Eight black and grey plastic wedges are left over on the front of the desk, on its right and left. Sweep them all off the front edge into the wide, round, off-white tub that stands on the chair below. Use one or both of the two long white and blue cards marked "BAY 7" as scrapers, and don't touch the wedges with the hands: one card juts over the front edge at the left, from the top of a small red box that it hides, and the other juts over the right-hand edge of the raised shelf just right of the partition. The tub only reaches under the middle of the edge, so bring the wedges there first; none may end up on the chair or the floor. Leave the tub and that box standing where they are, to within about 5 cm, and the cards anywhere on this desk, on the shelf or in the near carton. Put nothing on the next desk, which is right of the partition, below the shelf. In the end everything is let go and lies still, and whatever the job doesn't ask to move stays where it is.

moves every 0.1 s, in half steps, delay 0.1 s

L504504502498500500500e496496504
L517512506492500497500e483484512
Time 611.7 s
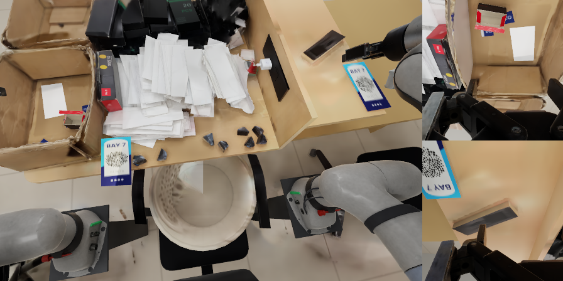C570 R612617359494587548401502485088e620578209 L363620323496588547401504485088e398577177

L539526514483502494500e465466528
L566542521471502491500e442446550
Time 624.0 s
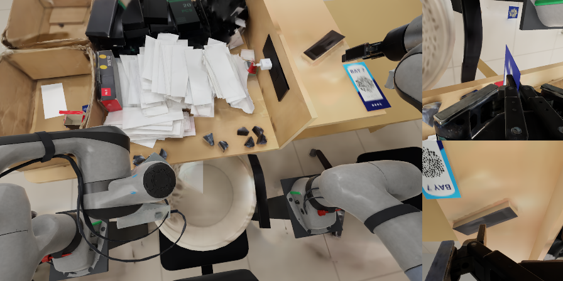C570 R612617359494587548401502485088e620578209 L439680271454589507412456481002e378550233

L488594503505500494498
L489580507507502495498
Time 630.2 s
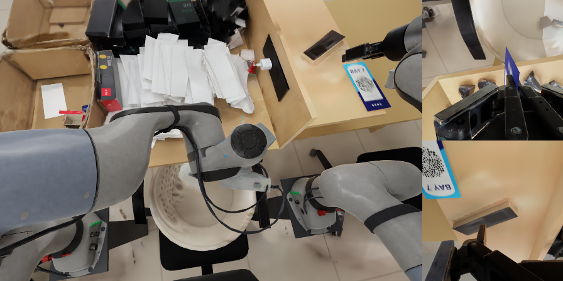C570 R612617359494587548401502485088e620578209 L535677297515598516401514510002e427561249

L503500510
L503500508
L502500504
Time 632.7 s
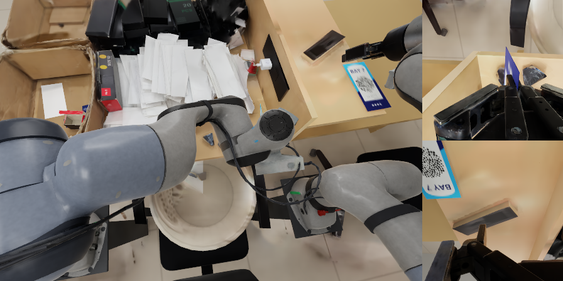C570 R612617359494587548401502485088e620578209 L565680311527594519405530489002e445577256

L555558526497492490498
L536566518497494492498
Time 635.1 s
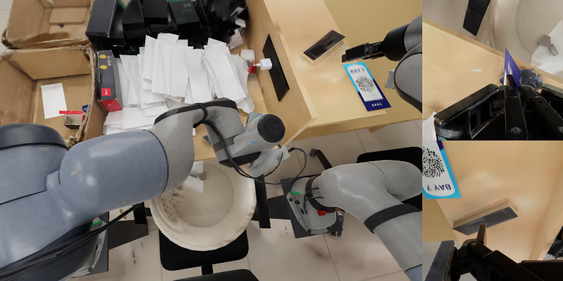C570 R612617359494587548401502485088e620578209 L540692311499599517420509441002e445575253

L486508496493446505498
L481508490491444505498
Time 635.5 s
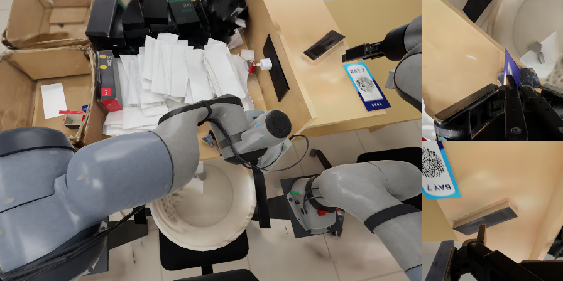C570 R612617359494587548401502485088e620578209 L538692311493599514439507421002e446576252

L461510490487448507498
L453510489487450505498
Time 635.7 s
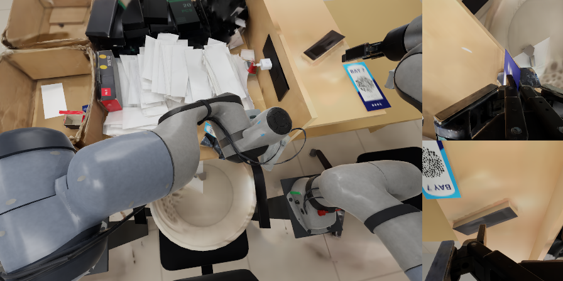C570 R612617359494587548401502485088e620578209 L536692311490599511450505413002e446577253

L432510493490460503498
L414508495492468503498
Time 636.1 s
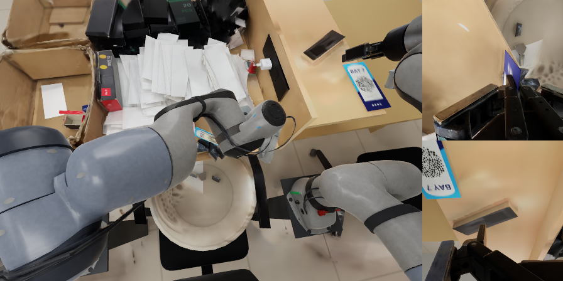C570 R612617359494587548401502485088e620578209 L528694313486599508466502406002e445576253

L403494481492484497498
L418492481494486495498
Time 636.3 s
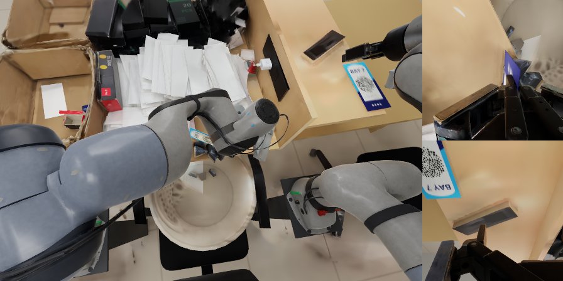C570 R612617359494587548401502485088e620578209 L523694314485599507469502405002e443574253

L419494465494488495498
L423494449494490495498
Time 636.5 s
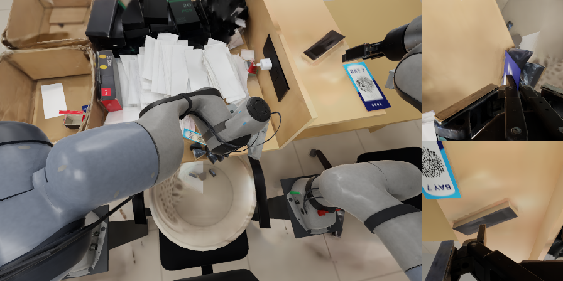C570 R612617359494587548401502485088e620578209 L519694314486599506471502404002e440571253

L434496420494492497498
L445496399496494500498
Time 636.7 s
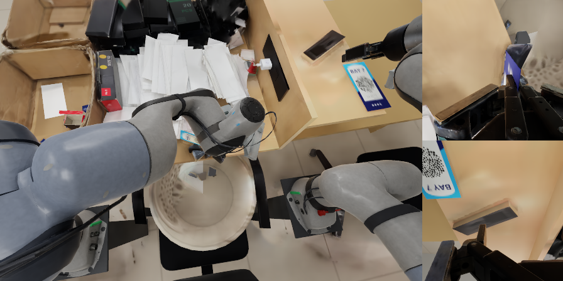C570 R612617359494587548401502485088e620578209 L516694311487599505473501404002e438569251

L456496409
L466492406
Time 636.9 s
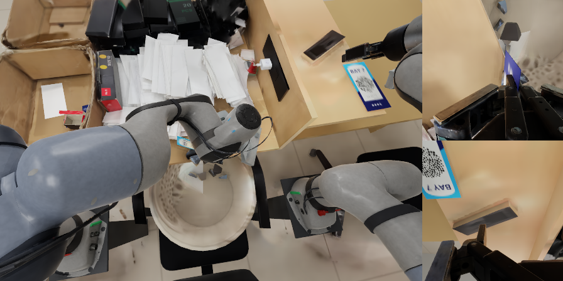C570 R612617359494587548401502485088e620578209 L514694303486599504475500403002e436567249

L470492408
L472490425
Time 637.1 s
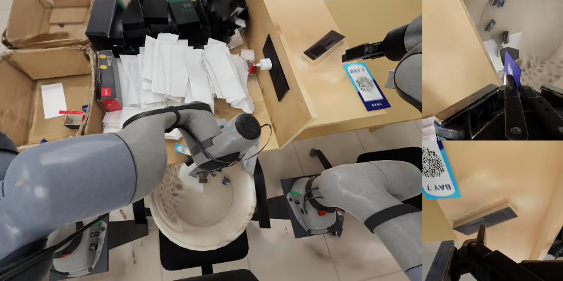C570 R612617359494587548401502485088e620578209 L513695297486599503475500403002e434565247

L473476421498506496498
L472464423495508493498
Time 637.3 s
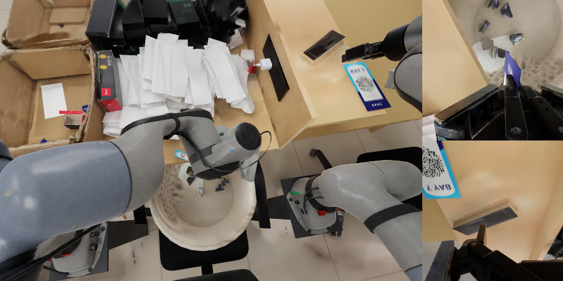C570 R612617359494587548401502485088e620578209 L513694292485599503475500403002e433564246

L473462437495508493498
L472426445489518489498
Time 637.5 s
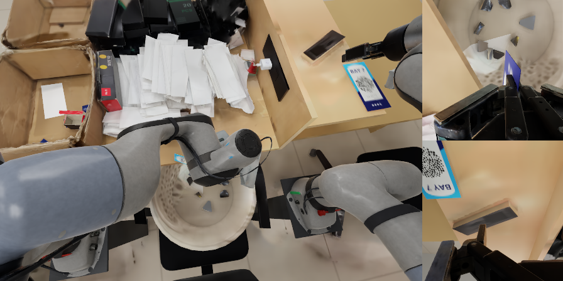C570 R612617359494587548401502485088e620578209 L513692287487599503473499404002e430562245

L471392451486528484498
L470404462485526486498
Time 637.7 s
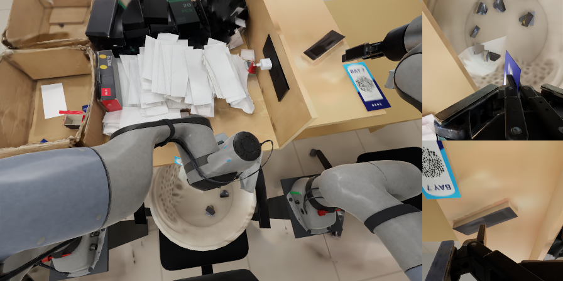C570 R612617359494587548401502485088e620578209 L513688285490599501469498405002e426560244

L467430470489518491498
L466464478490510495498
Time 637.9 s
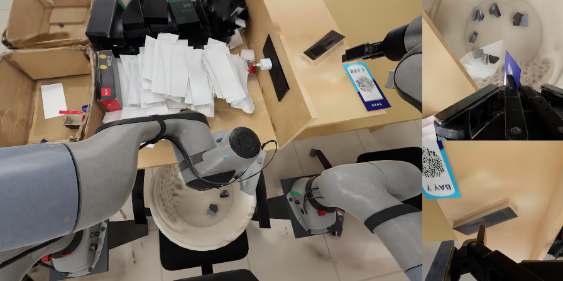C570 R612617359494587548401502485088e620578209 L513680283493600500464497407002e421557244

L470492483494508499498
L473502485494508501498
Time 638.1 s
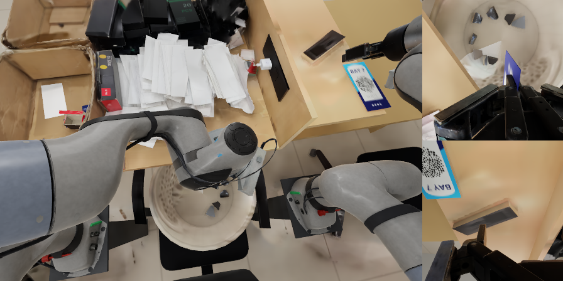C570 R612617359494587548401502485088e620578209 L512678283494600499464497407002e419556244

L479502488494506501498
L483498490496504500498
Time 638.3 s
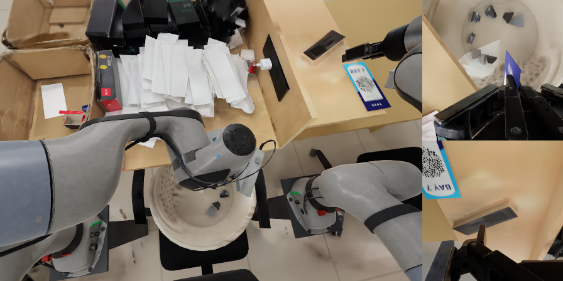C570 R612617359494587548401502485088e620578209 L511679282493600499462496407002e419556244

L489492493
L493490493
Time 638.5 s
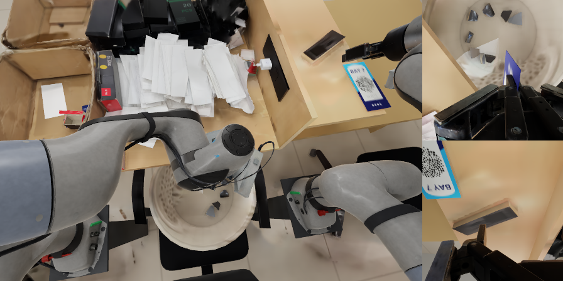C570 R612617359494587548401502485088e620578209 L510680282492600498461495408002e418556244

L497492494
L500496496
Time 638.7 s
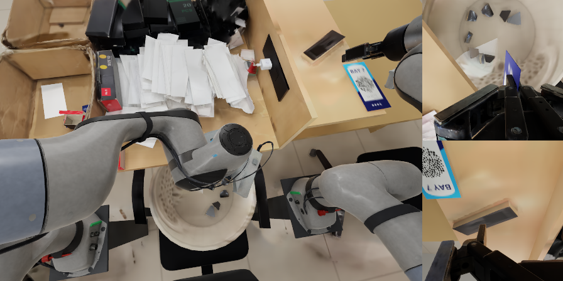C570 R612617359494587548401502485088e620578209 L509679281493600498461495408002e417555244

hold
L502504500
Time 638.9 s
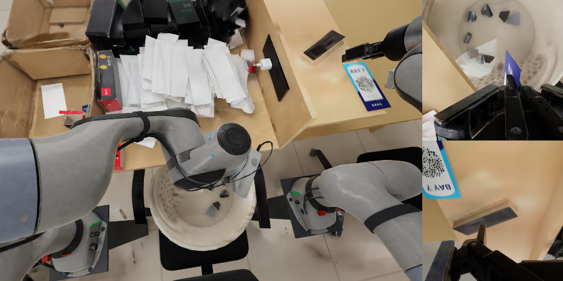C570 R612617359494587548401502485088e620578209 L509678281494600497461495408002e416555244

L502504500
L504504500
L504504502
L504504502
L504504502
L504502502
L504502502
L502504496496516504498
L501506492489530507498
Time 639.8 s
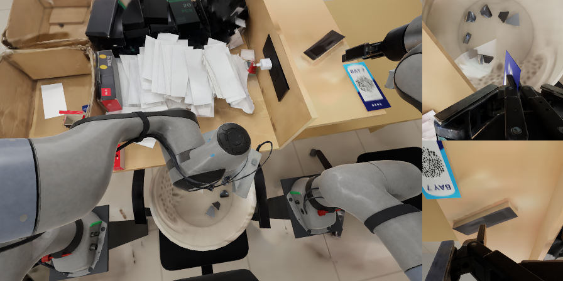C570 R612617359494587548401502485088e620578209 L509678280494600497460494409002e416555244

L499508488485542510498
L501508490484546514498
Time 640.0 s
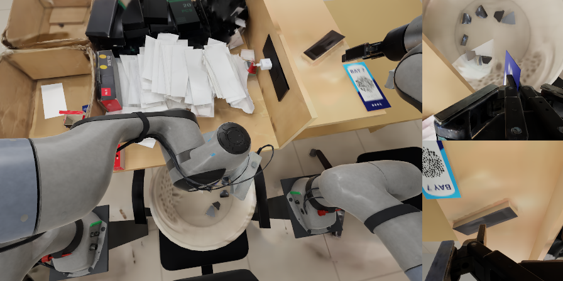C570 R612617359494587548401502485088e620578209 L508679279491599494451490414002e416555244

L501508494486548517498
L503508494488548517498
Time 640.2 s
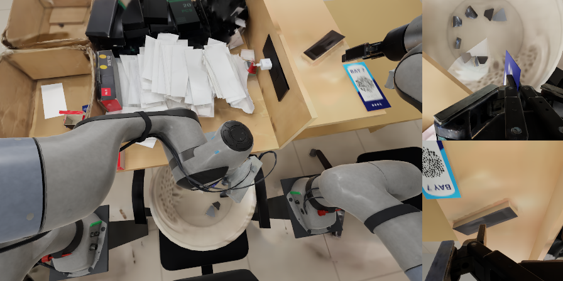C570 R612617359494587548401502485088e620578209 L507679278487599491440485421002e418556244

L500508496488548517498
L496510498488548519498
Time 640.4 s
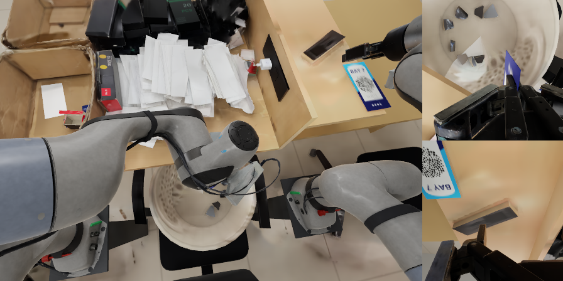C570 R612617359494587548401502485088e620578209 L506680277482598489432480430002e420557245

L492510501490550519498
L489508505492550519498
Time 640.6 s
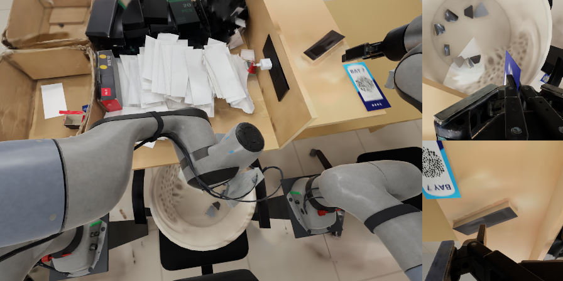C570 R612617359494587548401502485088e620578209 L505681275477596488424474440002e423558245

L485508510494550521498
L480508516498550522498
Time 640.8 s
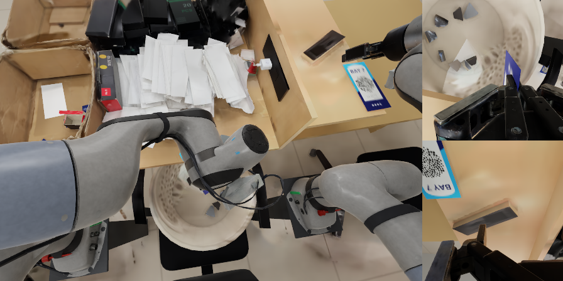C570 R612617359494587548401502485088e620578209 L503681274471595487418469451002e425559245

L478508520499552524498
L476508521501552524498
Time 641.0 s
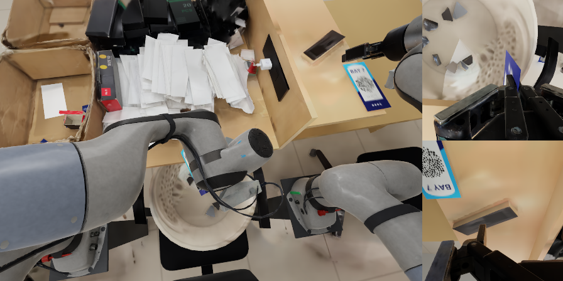C570 R612617359494587548401502485088e620578209 L501682274465593489415464462002e427560245

L475508525503552525498
L477510530503550525498
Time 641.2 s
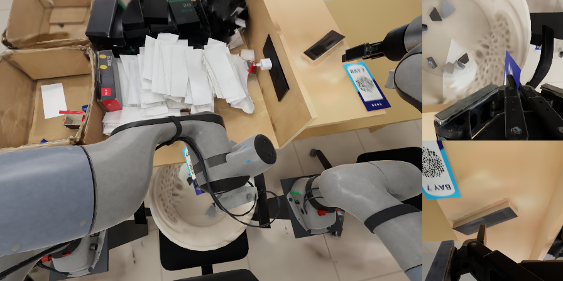C570 R612617359494587548401502485088e620578209 L499683274459591493412459474002e428561245

L480510534505548527498
L482510536505548529498
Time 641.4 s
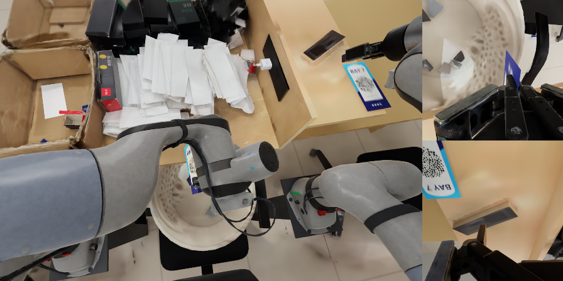C570 R612617359494587548401502485088e620578209 L496684275454589498412454485002e430562245

L488512539507548531498
L493514542508546533498
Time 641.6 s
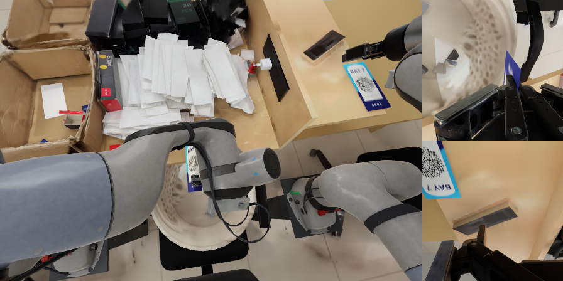C570 R612617359494587548401502485088e620578209 L494685277448586503414449496002e432563244

L499516544510546535498
L503516547512544538498
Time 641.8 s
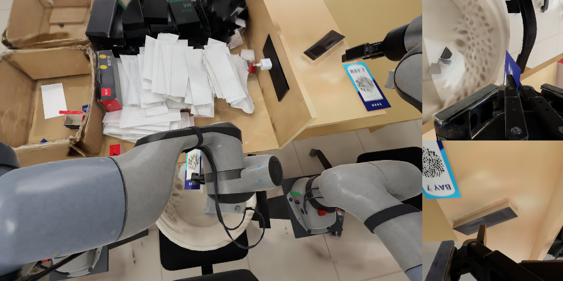C570 R612617359494587548401502485088e620578209 L493686279443581509419442505002e435566244

L509518549514542538498
L514520552516542540498
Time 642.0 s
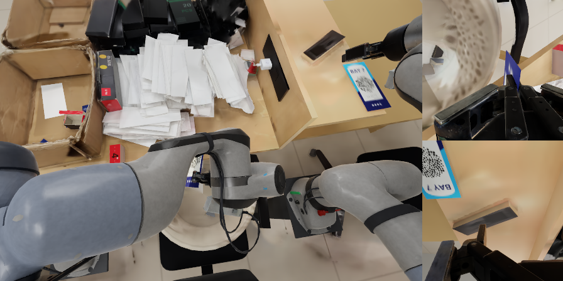C570 R612617359494587548401502485088e620578209 L492688281437576516425435513002e439569244

L518522554520540540498
L522522555521540543498
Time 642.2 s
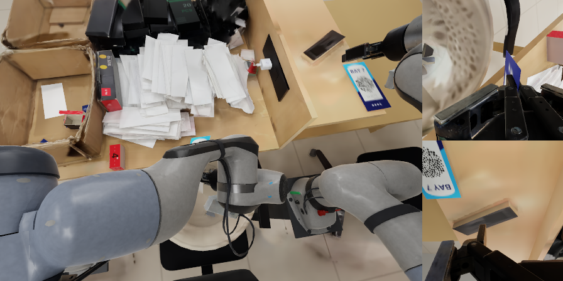C570 R612617359494587548401502485088e620578209 L492690283432569524433428518002e444573243

L524524555523538543498
L526524557523538543498
